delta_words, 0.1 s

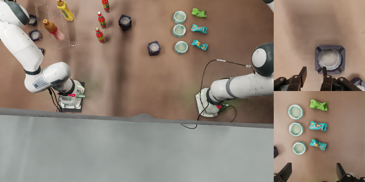R 520 766 680, -1 100 -9, 100 1 -5, 88. L -914 1110 825, 0 100 0, 94 -1 -34, 36. Camera 1210, 0 98 18, 100 0 0

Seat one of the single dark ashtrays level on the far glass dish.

L right 2 down 23 away 2 tipaway 0 close 1
